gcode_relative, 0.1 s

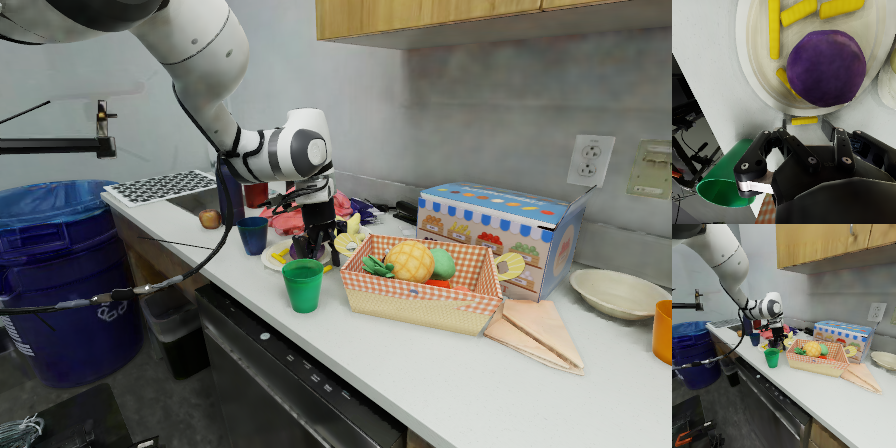R 630 184 13, 0 -13 -99, 100 -1 0, 64. Camera 175 -345 403, 63 68 -38, 73 -68 -2

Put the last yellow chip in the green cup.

G91 G1 X-0.1 Y1.4 Z0.1 A0.0 B0.0 C0.0 S60.3
